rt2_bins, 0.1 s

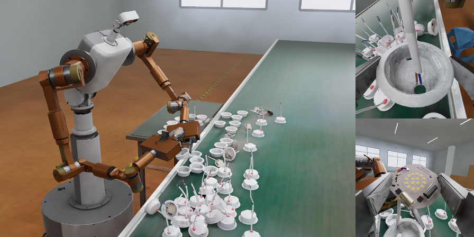R 473 -270 260, 37 89 28, 91 -40 7, 48. L 475 -226 155, 24 -84 -48, -96 -12 -26, 71. Camera 991 -1671 874, -33 88 -34, 94 35 0

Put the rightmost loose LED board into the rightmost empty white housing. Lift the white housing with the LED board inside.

0 128 128 128 128 127 128 119 128 128 128 128 128 128 46
